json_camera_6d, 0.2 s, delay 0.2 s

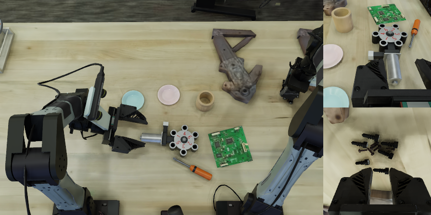R 428 -66 950, 2 34 94, -43 85 -30, 30. L -59 76 840, 95 20 24, -9 92 -38, 58. Camera 893, -1 -38 -93
{"right": {"position": [0.428, -0.066, 0.950], "rotation": [0.905, 0.395, -0.158, -0.426, 0.855, -0.297], "gripper": 0.030}, "left": {"position": [-0.059, 0.076, 0.840], "rotation": [0.298, -0.342, -0.891, -0.091, 0.919, -0.383], "gripper": 0.058}}

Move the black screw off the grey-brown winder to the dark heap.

{"right": {"position": [0.428, -0.053, 0.967], "rotation": [0.909, 0.384, -0.163, -0.417, 0.841, -0.344], "gripper": 0.027}, "left": {"position": [-0.059, 0.076, 0.840], "rotation": [0.297, -0.343, -0.891, -0.091, 0.919, -0.385], "gripper": 0.058}}
